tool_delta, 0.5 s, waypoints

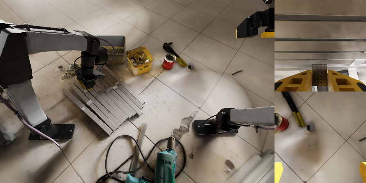R 422 248 368, -3 87 49, 100 1 5, 94. L -273 499 288, -34 86 -38, 75 0 -66, 17. Camera 559, 1 88 47, 100 -1 0

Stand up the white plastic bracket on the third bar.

R500500500 L502501513499495500497
